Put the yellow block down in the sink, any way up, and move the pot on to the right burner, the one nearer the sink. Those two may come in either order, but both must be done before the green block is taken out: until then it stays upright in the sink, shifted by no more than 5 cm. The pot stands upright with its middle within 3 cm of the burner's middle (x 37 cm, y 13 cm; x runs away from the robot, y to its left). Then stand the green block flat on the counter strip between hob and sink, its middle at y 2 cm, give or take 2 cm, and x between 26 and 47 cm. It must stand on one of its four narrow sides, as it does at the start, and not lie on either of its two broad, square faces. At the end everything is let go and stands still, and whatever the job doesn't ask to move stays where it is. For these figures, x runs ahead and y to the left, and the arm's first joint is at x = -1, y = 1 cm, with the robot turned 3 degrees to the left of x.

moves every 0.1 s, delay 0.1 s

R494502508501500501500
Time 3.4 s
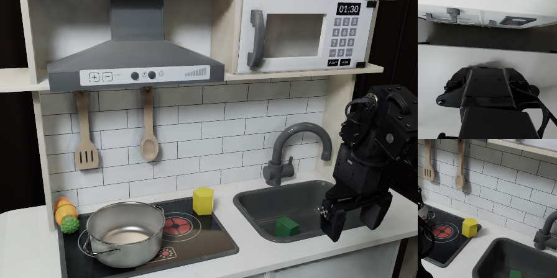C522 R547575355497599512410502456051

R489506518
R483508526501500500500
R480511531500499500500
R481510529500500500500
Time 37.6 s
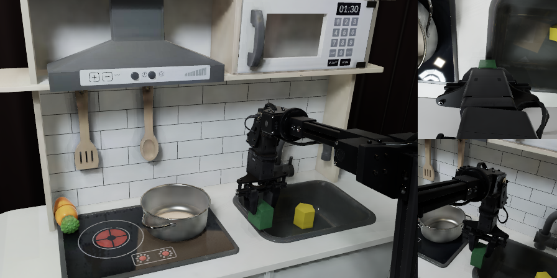C522 R526598404498600499410497456025

R487502488501505499490
R487503488501504499490
R493502493
R497505497
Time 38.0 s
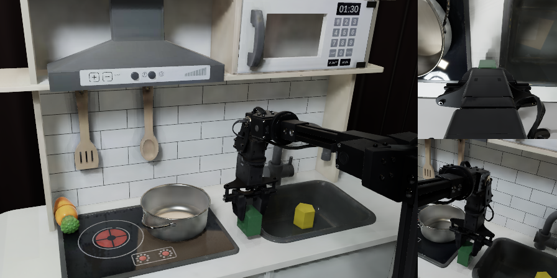C522 R521599400498600499408497461025

R499509498
R499510498
R500508498
R501508499
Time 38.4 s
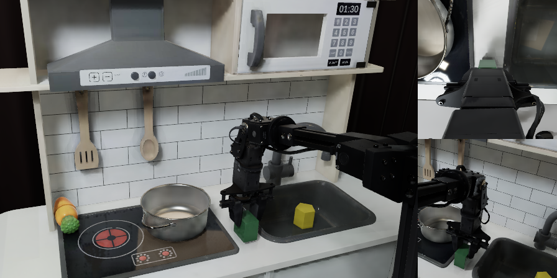C522 R520601399497600499408497461025

R501509500
R502510500
R502510500
R502507500
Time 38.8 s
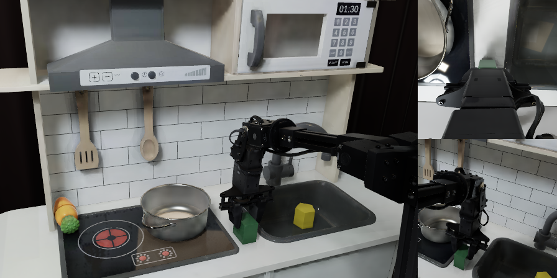C522 R520602399497600501408497461025

R502507500
R502507499
R502507500
R502507500
R502507499
R502506499
R502506500
R502507500
R502507499
R502507499
R502506500
R502506500
R502507499499501499516
R502507499499501499516
R502507500499501498512
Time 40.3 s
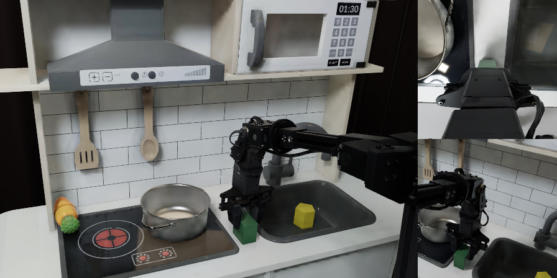C522 R520602399496600501408497461033

R502505500
R502505500
R502505500
R502494500
R502484500
R502474499
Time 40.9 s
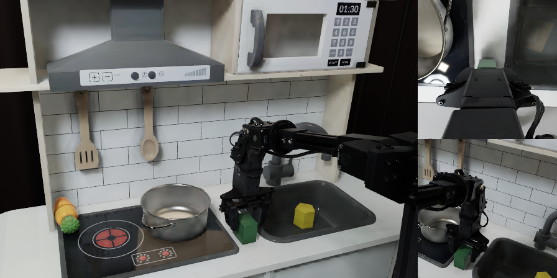C522 R520602398497600501408497461040

R503468497
R509470486
R514475475
R513483477
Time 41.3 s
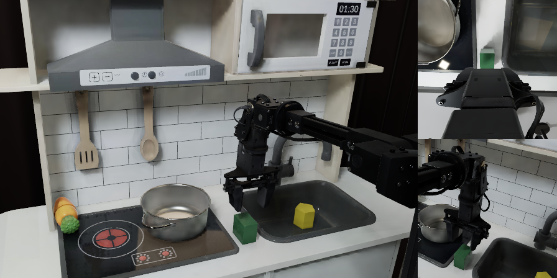C522 R522591395497600500408497461040

R509491485
R507495490
R506497492
R505498492
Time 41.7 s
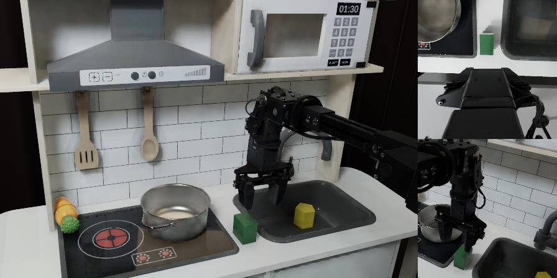C522 R524587390496600501408497461040

R506498492
R506497492
R505497493
R504499495
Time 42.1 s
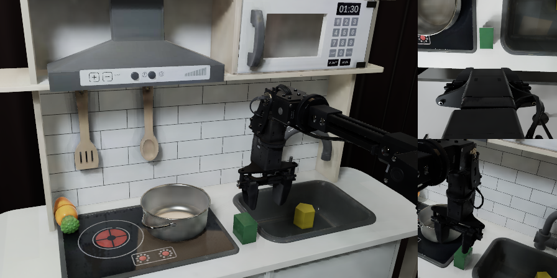C522 R526585387496600501408497461040

R503501497
R502501498
R502501498
R503501498
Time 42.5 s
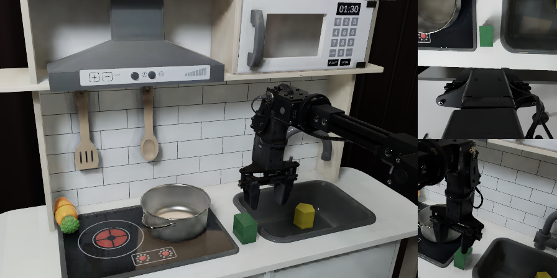C522 R526585387496600502408497461040

R503501499
R503501499
R503501498
R502501499
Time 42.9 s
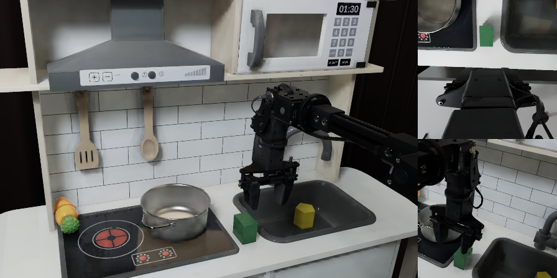C522 R526585386496600501408497461040

R502501499
R502501499
R503501499
R503501499
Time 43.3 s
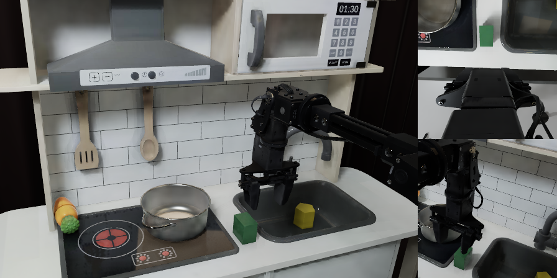C522 R526585386496600501408497461040

R502501499
R503501498
R503501498
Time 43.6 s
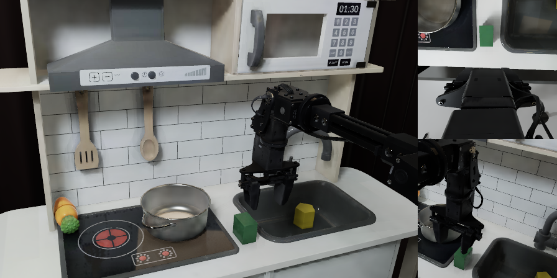C522 R526585386496600501408497461040

R502501499
R502501499
R503502499
R502501499
R502501498
R503502498
R502501499
done
